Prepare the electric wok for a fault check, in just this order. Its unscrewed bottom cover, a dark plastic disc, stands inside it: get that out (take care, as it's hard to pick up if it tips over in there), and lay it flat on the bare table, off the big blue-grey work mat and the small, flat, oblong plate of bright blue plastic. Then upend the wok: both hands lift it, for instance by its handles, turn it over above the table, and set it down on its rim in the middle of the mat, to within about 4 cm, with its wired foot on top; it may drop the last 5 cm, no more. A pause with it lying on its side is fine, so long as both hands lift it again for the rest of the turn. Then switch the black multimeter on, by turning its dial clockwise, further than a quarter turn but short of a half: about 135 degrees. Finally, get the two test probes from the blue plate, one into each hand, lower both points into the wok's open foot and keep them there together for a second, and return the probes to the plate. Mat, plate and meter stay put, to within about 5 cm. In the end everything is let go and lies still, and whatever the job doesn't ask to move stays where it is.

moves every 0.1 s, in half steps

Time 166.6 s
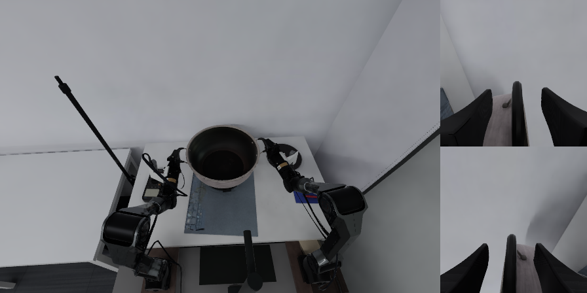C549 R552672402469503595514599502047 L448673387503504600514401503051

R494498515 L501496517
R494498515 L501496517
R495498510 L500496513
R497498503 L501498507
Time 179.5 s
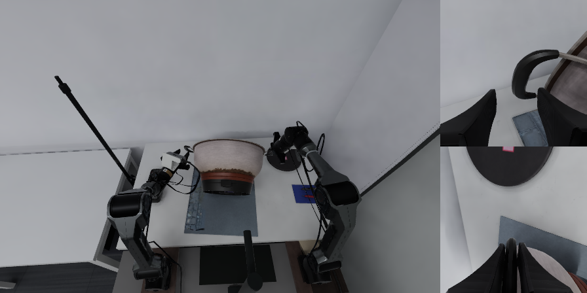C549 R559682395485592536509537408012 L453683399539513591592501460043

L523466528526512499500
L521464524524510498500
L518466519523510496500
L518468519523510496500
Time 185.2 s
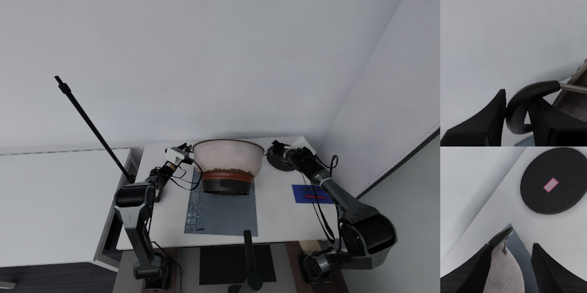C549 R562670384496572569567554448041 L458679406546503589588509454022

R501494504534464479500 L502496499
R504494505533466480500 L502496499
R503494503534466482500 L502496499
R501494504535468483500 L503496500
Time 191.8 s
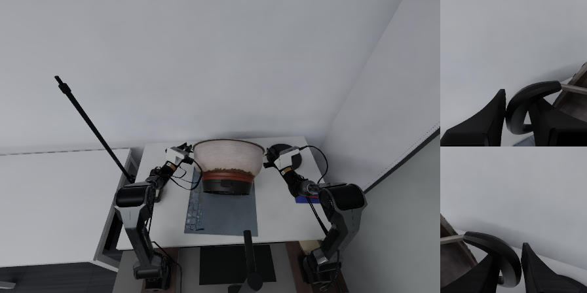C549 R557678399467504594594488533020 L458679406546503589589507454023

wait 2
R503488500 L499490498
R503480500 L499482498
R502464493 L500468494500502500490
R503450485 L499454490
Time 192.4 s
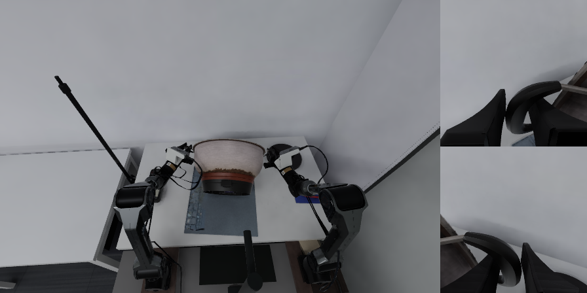C549 R557679399468507594594488533020 L459678405547505588588507453023

R502438459497504503490 L501450473497504497490
R500428438497506505490 L499446459495506494490
R495436447500504506490 L494454468496502495490
R494444443498504507490 L493462464493502495490
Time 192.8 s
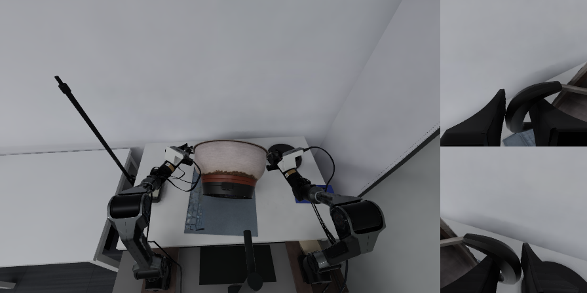C549 R559674391472513595595487530020 L461674400551509586586505449023

R494450431496504508490 L494470455490502495490
R494452424494504508490 L494474450489502493490
R495454420492504506490 L495478441486500493490
R497456419491504508490 L495482439484498493490
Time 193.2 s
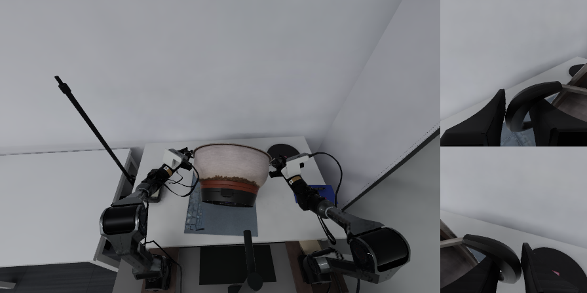C549 R560670378475519595596488527020 L462670390554514583583502445023

R498462420489502509490 L496488436482496494490
R501468423488500507490 L499496433479494494490
R502474425485498507490 L499504430478492492490
R503478435485498507490 L498510439478492492490
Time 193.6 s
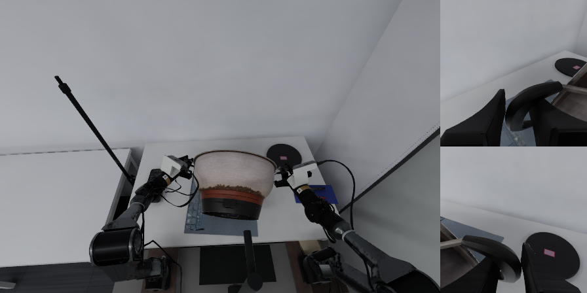C549 R562667364477527593596490527020 L464668376556521580583498444024

R505482441485496507490 L501516439476488494490
R507486447482494507490 L502520438475486492490
R503486463486494509490 L498520460478486492490
R506490474485492507490 L502526462478482492490
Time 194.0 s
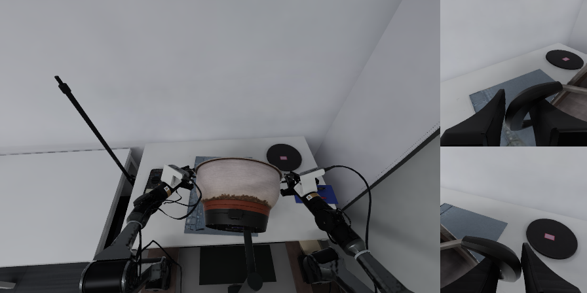C549 R565667354475535590595493529020 L467669363554528579584494445024

R511498483481494505490 L505528456475480492490
R507488489487490506490 L499524474479482491490
R503488497486484509490 L499526474477478491490
R508490504483480511490 L505526469475474492490
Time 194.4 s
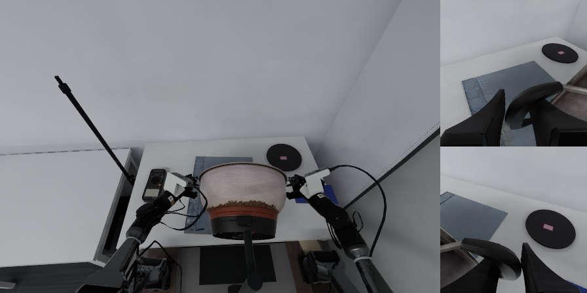C549 R569667351473542587594492533020 L470671355552533579585490448024

R507498512478478514490 L504526468474466494490
R505504519476476515490 L501526470472464495490
R502510524471478519490 L499526477467466499490
R498512525470480520490 L499524483464470501490
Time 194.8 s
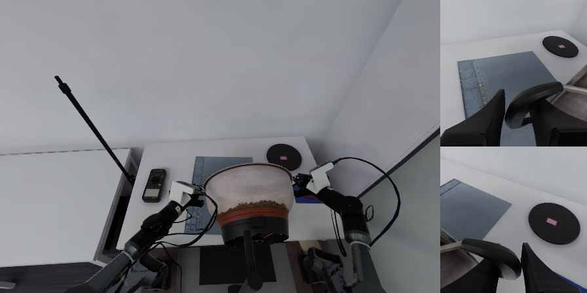C549 R573668352466551579590493543020 L475674346545540580589484458024

R495514525467486523490 L495516494464472504490
R492516522464490525490 L491508502464474507490
R490518516461494525490 L485506510462476508490
R488522513458498525490 L483508514461478509490
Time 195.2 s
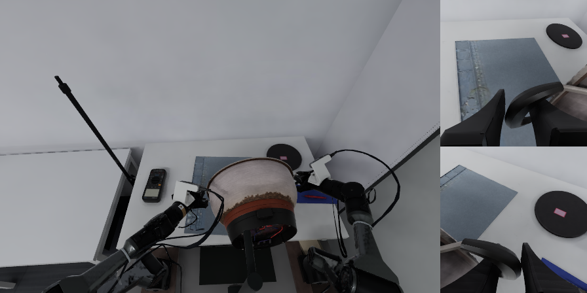C549 R575671356461563567587501549020 L477675342540554574592477467024

R485530510455500525490 L480516520458482509490
R482536510451502523490 L477524522455484509490
R478542508448506523490 L474534528451486510490
R475546505447508521490 L470544530448488510490
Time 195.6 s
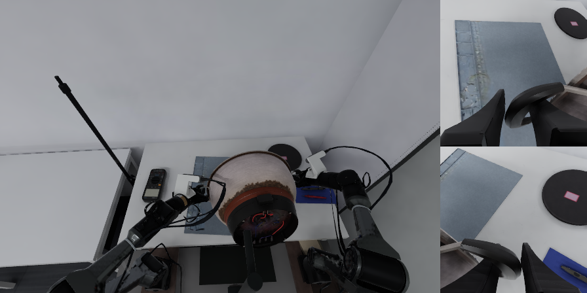C549 R575677359460574554587512549020 L477676344537567564593473475025

R472550500446510520490 L465552532447492508490
R467552499445512518490 L460558531445496507490
R461552497443514516490 L455564530443500506490
R456552495442516515490 L451570526441502505490
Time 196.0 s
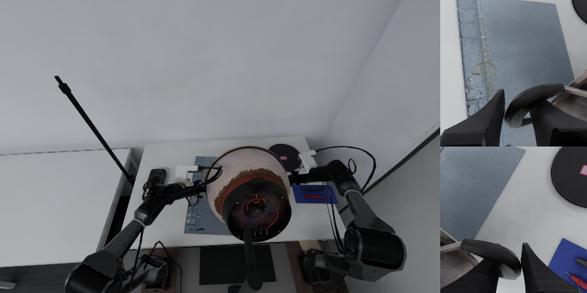C549 R572685362461584538588522542020 L473682350535579549594470482025

R451552492442516512490 L447574524440504503490
R448552489442516512490 L446576517439508502490
R447552484441518511490 L444580511438510500490
R446552480441518511490 L444580505438512498490
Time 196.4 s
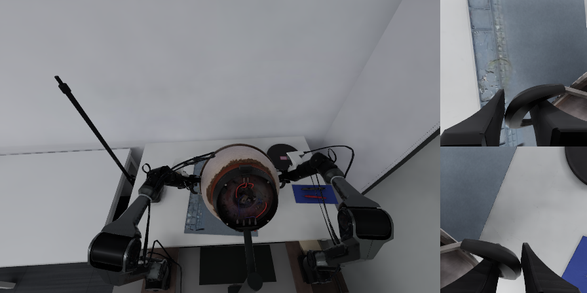C549 R565694365463590522590529533020 L466690359534588533594468487025

R442550475440518509490 L442582499436512496490
R441550471440518509490 L441580492434514496490
R442550468440520509490 L442580487434516493490
R441550461441518508490 L442580481435516492490
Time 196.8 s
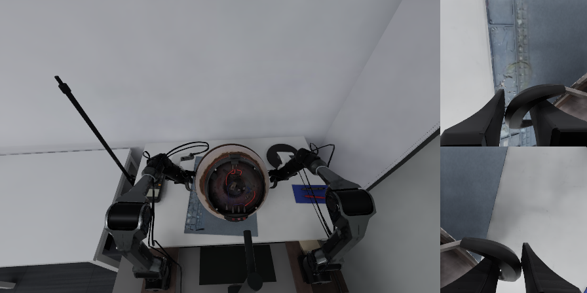C549 R559704370464593511592533519020 L459700367535593514594465493025

R452536449450510508490 L452560468450516493490
R454538442451506510490 L453556463456518495490
R454536439454502510490 L457552458458520494490
R457532440455500509490 L460548455458520494490
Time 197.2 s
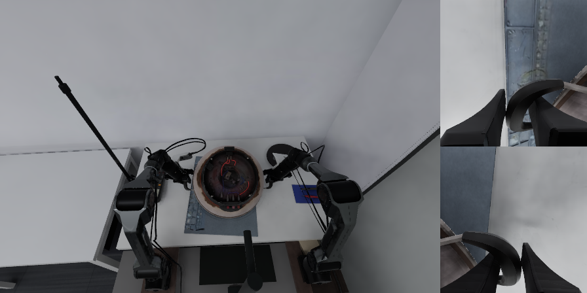C549 R556710372465594505593534510020 L456707371536593505593464497023

R460530437457496511490 L462546451461520494490
R463522437459494511490 L466538447462520493490
R467512439464492510490 L472530445464520491490
R470504439467490510490 L474522444467520491490
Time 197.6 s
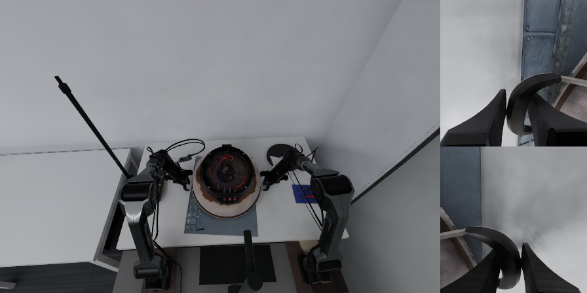C549 R554718373464593498593536504020 L454715374535594499594465500021

R470496439469490510490 L474512441468520490490
R471492438471488509490 L475510440469520492490
R472490439472488510490 L478508440470522489490
R474490441472488510490 L479508441470522489490
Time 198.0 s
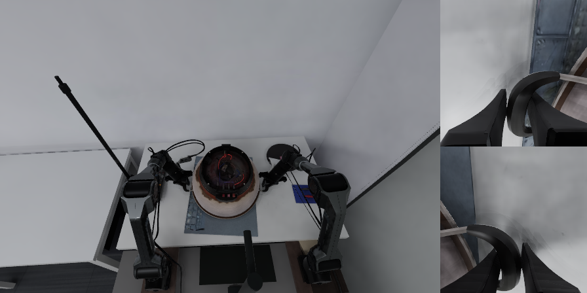C549 R553722373464593495593536501019 L453719374535594495594465501021

R474488441472486510490 L479504441471522490490
R474482441474486509490 L478496440474522491490
R475482440474486509490 L480492436474522491490
R475482440475486511490 L481490435475522489490
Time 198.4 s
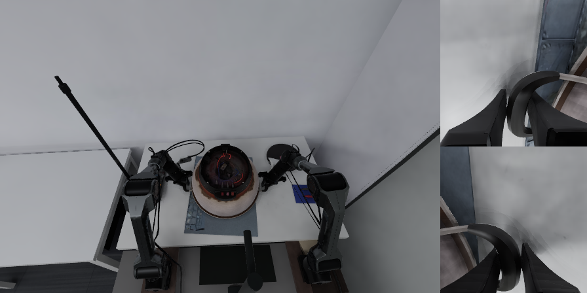C549 R552722373464593494593536500019 L452721375535594494594465502021

R477482438475486511490 L483490436475522489490
R477482438475486511490 L481490435474522491490
R481482440475488508490 L487490435475522489490
R489484444477488507490 L494488437475520489490
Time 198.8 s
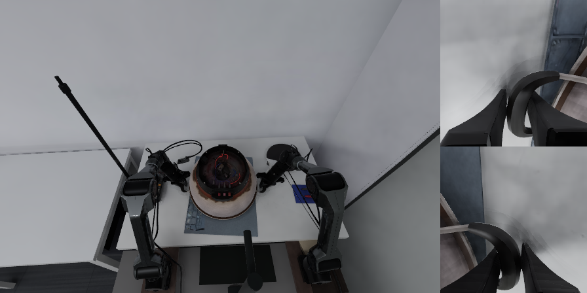C549 R549722371461592490592539500019 L449721374535593493594465501021

R498484452480490504490 L505488441477520491490
R506486461484490503490 L510486447479518491490
R508488469488492502490 L514488454482516491490
R506490476493492501490 L512490461485514494490
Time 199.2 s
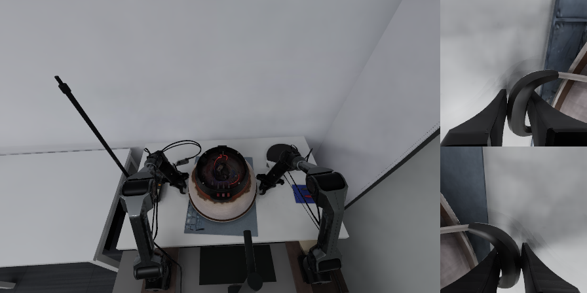C549 R549721367460590484591540499019 L449720370537592487593463499020

R504492483497494500490 L511490470488510495490
R502494490 L509492477490508495490
R502496496 L506494482493506498490
L505496488496504498490
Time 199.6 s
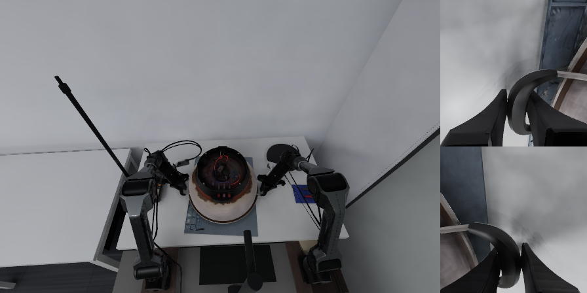C549 R549720365460590482591540499019 L449720368538591483592461498020

L505498490
L505498493
L505498493
L505500493
L503500495
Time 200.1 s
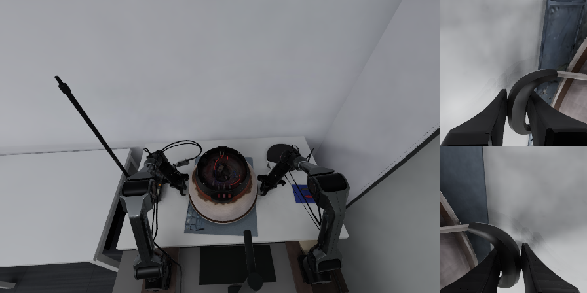C549 R549720365460590482591540500019 L449719368538591483592461498019

L503500495
L503500495
L503500495
L503500495
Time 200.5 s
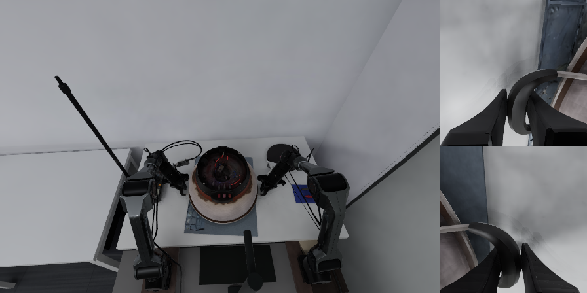C549 R550720365460590482592540501019 L450719368538591482592461498019

L503500495
L503500495
L502500496
L502500496
L502500496
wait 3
R498500501500500500514 L500500497497500500514
R501500502500500500512 L497498497497500500512
R504500502498500501509 L496498498497500500509
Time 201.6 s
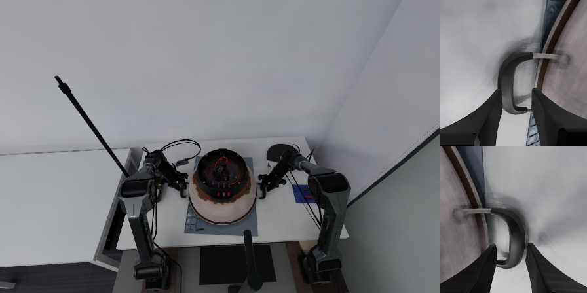C549 R550718366461591484592540502030 L449717368538591484592462499030

R502504499 L497510497
R508508494496500501500 L492516496499504498500
R513506494499500498500 L489512496
R524488498506500500500 L479492500507506499500
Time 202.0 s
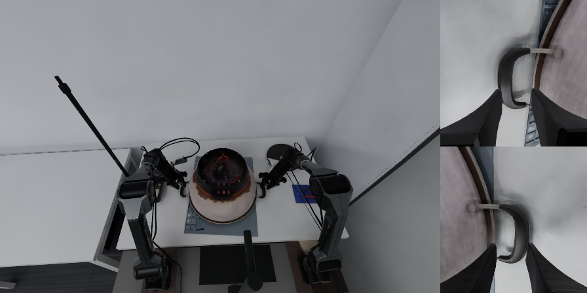C549 R551715367460591487591541503030 L448714369538591486592462499030

R533474499510500499500 L473474502514506498500
R551460496517502499500 L457456502521506500500
R564452493524502498500 L448450500525504502500
R570464490519510495500 L446462498519494504500
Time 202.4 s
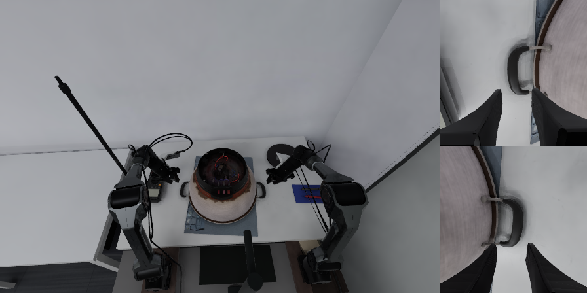C549 R558703368459591500591541507030 L440702370537593500593463495030

R569478492511520491500 L452476502512486505500
R562502492497532490500 L461496509501474507500
R557516494489542491500 L468510514492464509500
R553526495484548490500 L470518517489458509500
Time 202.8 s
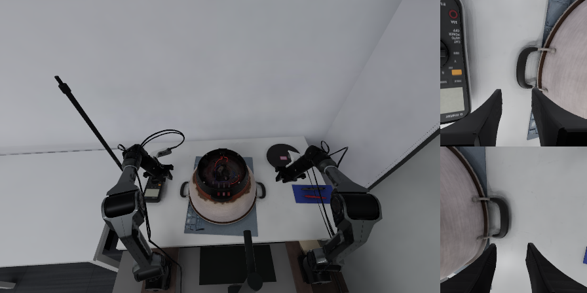C549 R567697366463593508592538493030 L435697369533594506594466509030

R552530493481548490500 L468516521491456511500
R553532495481548490500 L467516526491454511500
R553534495482550491500 L465518530492454512500
R553536495484550490500 L465520530493454511500
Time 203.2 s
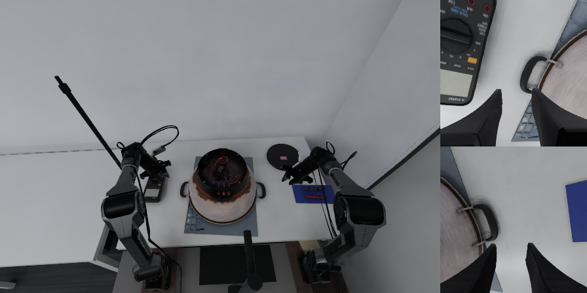C549 R573697364469594510588533466030 L431695370527596507589472536030

R553536495484550490500 L462524529493454511500
R553538495484550490500 L460526531493454511500
R554540496484550490500 L460528534495454512500
R556542495484548490500 L460532534495454512500
